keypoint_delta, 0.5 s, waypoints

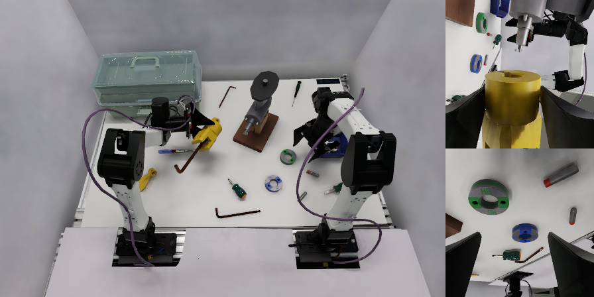R 281 850 476, -3 100 -6, 51 -3 -86, 81. L -62 791 541, 97 15 18, 13 -98 16, 63. Camera 946, -2 87 50, 100 2 0

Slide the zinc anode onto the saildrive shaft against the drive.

R419509438447492451503496487 L500500500495540493505459507
